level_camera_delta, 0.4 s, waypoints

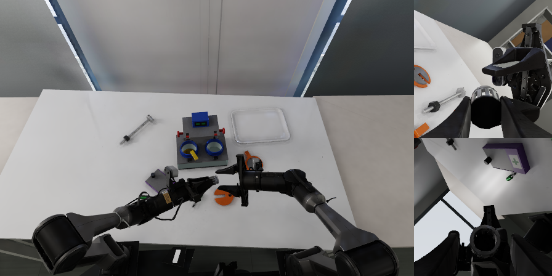R 56 740 323, -89 40 21, 13 67 -73, 49. L 12 741 317, 88 6 46, 36 -72 -59, 29. Camera 960, 1 84 55, 100 -1 0

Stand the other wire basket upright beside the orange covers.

R487506503500500500501 L500500500500500500488
